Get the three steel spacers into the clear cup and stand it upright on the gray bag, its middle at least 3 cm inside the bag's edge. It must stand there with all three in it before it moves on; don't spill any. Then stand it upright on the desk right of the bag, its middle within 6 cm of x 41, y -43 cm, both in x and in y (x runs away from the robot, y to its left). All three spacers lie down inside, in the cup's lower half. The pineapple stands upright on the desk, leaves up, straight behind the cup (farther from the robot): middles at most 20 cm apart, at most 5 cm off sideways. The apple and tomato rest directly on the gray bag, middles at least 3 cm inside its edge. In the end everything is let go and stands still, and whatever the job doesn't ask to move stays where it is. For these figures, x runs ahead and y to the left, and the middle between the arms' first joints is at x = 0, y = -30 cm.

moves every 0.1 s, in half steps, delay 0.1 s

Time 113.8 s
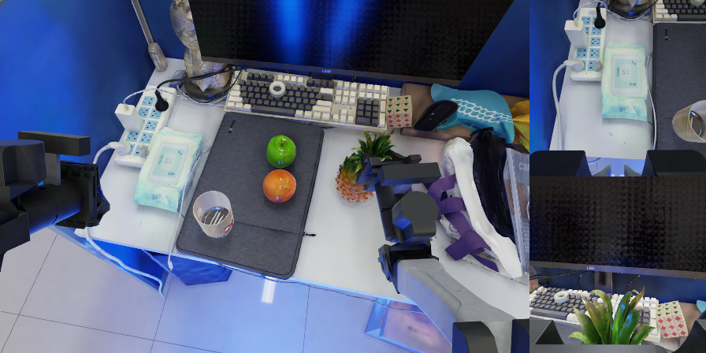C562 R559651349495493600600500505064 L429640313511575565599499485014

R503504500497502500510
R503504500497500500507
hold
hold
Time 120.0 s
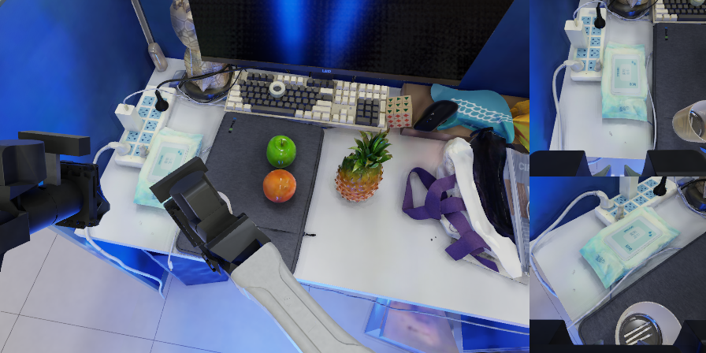C562 R467663315453568556577500564037 L429640313511575565599499485014

R476526527
R478530526
R483526517
R490520510
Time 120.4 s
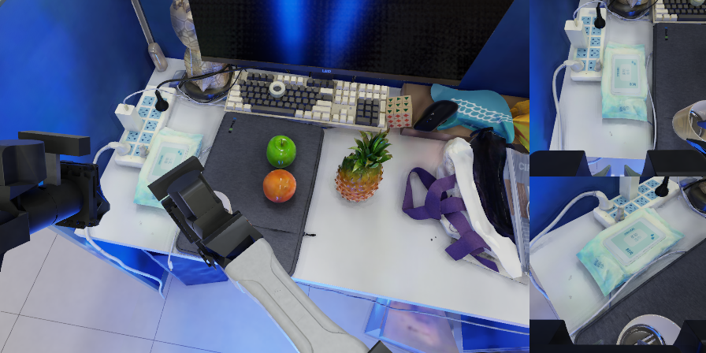C562 R464666318452566557577500564037 L429640313511575565599499485014

R493512504
R494506506
R494508506
R494508503
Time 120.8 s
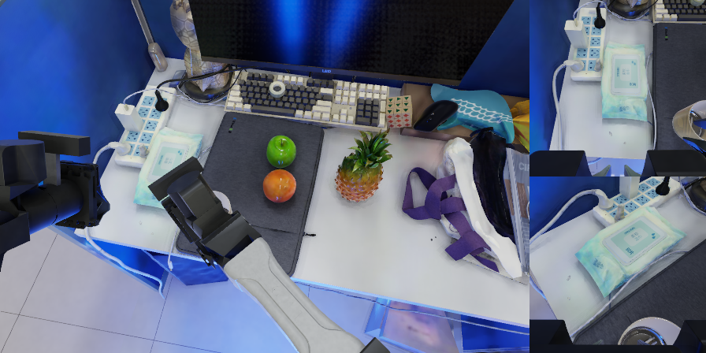C562 R464667318452566558577500564037 L429640313511575565599499485014

R494508503
R496510501
R499508501
R500504500
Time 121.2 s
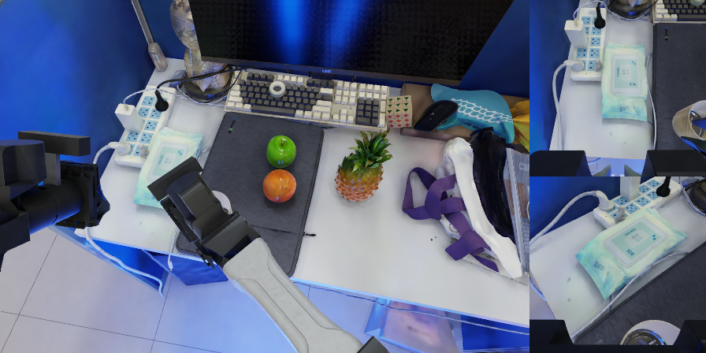C562 R463668319452566558577500564037 L429640313511575565599499485014

hold
hold
hold
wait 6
R500498500500500500464
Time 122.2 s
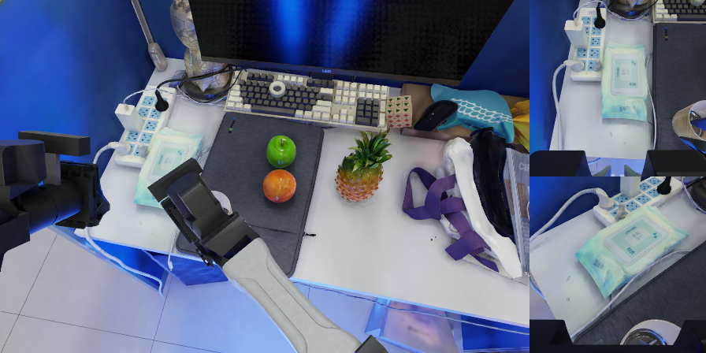C562 R463668319452566558577500564037 L429640313511575565599499485014

R500498500500500500464
R500498500500500500478
R500500500500498500494
R500500500500498500494
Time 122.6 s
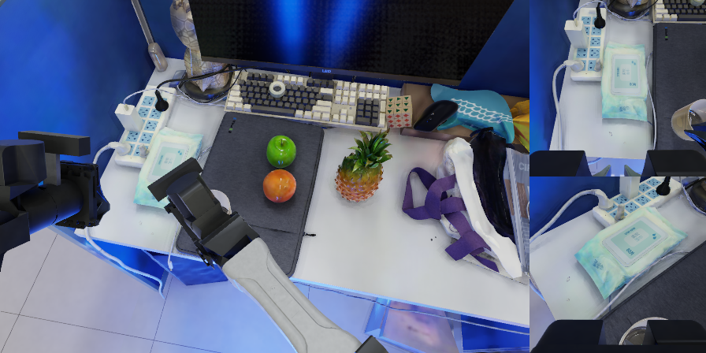C562 R463668319452566558577500564007 L429640313511575565599499485014

R500500500500498500494
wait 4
R506474494
R510446490501500501494
R520408480
R528372472504500504494
R552350467507504507494
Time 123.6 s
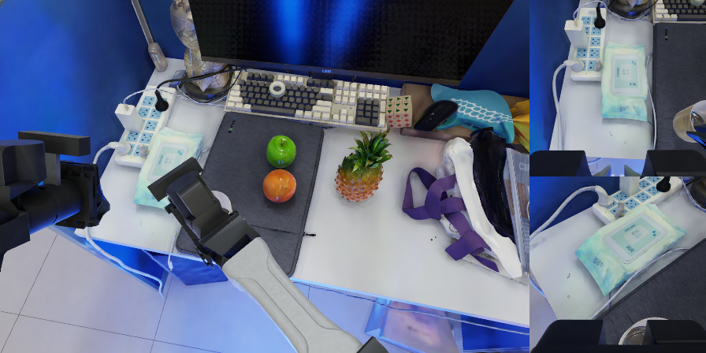C562 R465667317454569556577500564007 L429640313511575565599499485014

R575334464513508510494
R602356468514516511494
R624400476511522508494
R637450489507528507494
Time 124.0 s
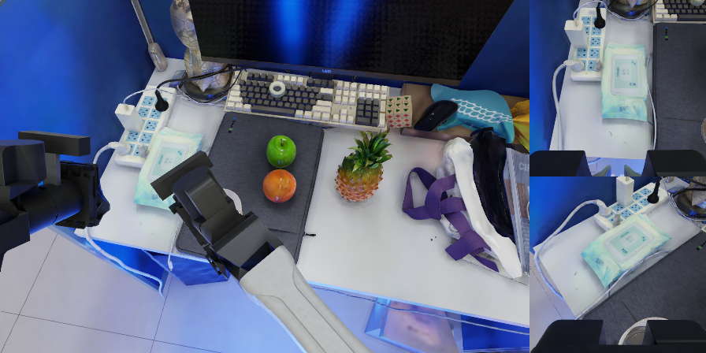C562 R476649310454566559579500561007 L429640313511575565599499485014

R637480498507530504494
R637488498507532504494
R633476496511532506494
R630458499517532508494
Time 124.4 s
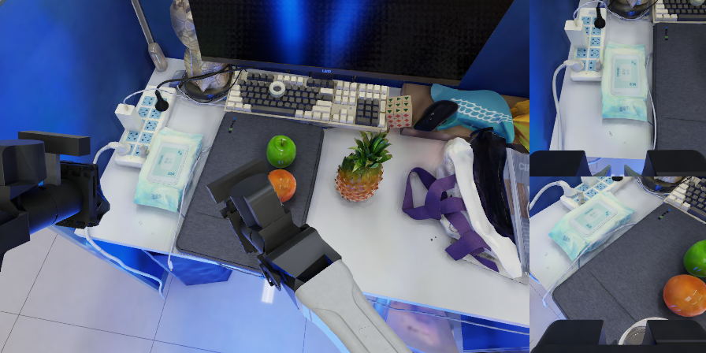C562 R498656307465572560587500550007 L429640313511575565599499485014

R630446502520532508494
R632448503520532508494
R633458502518532507494
R634474498516532504494
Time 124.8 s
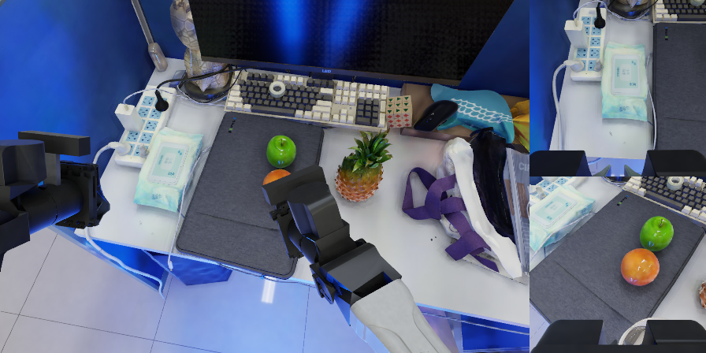C562 R519654306473570567593501537007 L429640313511575565599499485014

R634488495513530501494
R609510501510524501494
R585528508511518500494
R545544517513510501494
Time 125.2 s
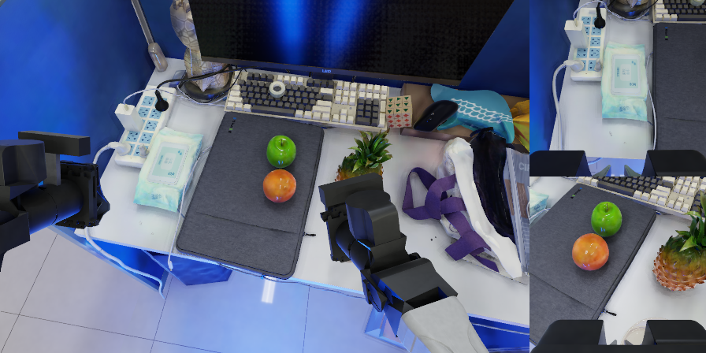C562 R538659305484571569598501522007 L429640313511575565599499485014

R517552523514504503494
R502548527516500501494
R499550533513500501494
R500544523511500500494
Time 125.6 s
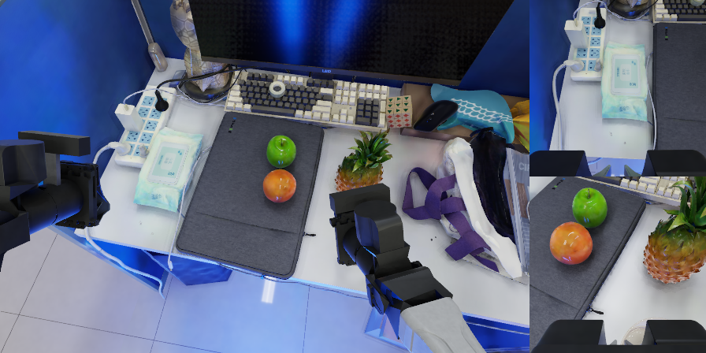C562 R539669307485569570598501521007 L429640313511575565599499485014

R503534517510500501494
R503516511510500501494
R504502510510500501494
R504498507508500500494
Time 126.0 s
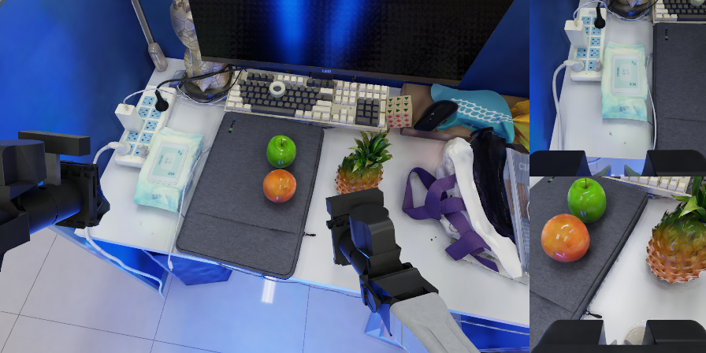C562 R539673308484568572598501521007 L429640313511575565599499485014

R506502503
R506506500
R507506499
R507504499
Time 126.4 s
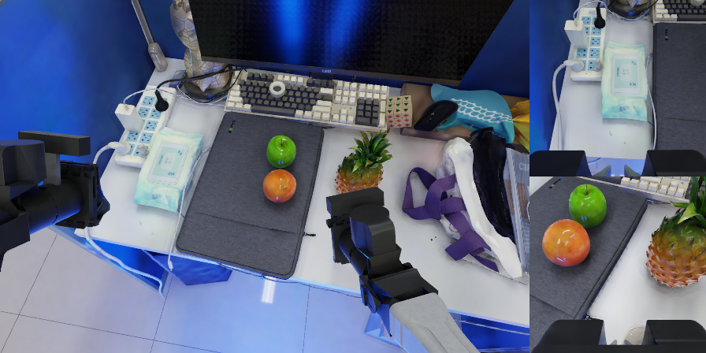C562 R539673309484567573598501521007 L429640313511575565599499485014

R506500500
R506500497
R507502496
R506502494
